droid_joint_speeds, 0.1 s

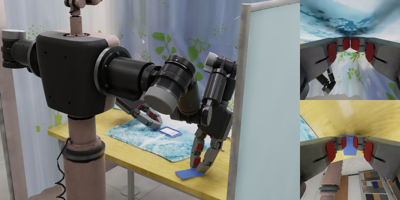R joints -51 102 -101 87 19 -141 -124, 294 -324 15, -33 15 -93, -45 -89 1, 27. L joints 7 98 -116 8 -36 64 -90, 535 37 19, 15 -85 -50, 98 18 -1, 3. Camera -843 -989 752, 74 59 -33, 62 -78 0

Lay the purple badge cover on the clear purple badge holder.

[0.11, -0.01, -0.10, -0.32, 0.13, 0.09, -0.17, 0.75, 0.00, 0.00, 0.00, 0.00, 0.00, 0.00, 0.00, 0.97]
